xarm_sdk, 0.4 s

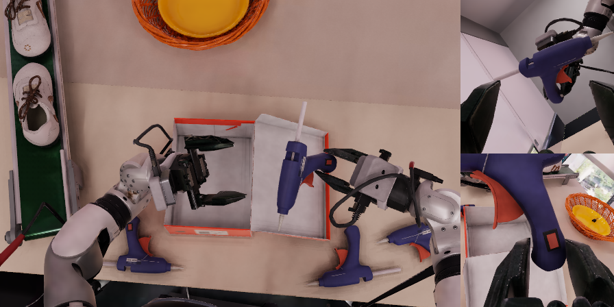R 327 -139 273, 36 88 -32, 92 -26 30, 28. L 291 -6 289, 1 -87 49, -74 -34 -58, 72. Camera 78 -32 1002, 32 5 -95, 14 -99 0
right.set_servo_cartesian([327.1, -138.8, 273.0, 137.5, -64.0, 113.4])
right.set_gripper_position(287)
left.set_servo_cartesian([290.6, -6.3, 289.1, -49.7, -40.7, 151.8])
left.set_gripper_position(748)

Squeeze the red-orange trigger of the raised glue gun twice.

right.set_servo_cartesian([333.9, -195.0, 233.4, 158.3, -60.1, 78.1])
right.set_gripper_position(0)
left.set_servo_cartesian([291.4, -6.0, 288.3, -49.8, -40.9, 152.1])
left.set_gripper_position(749)
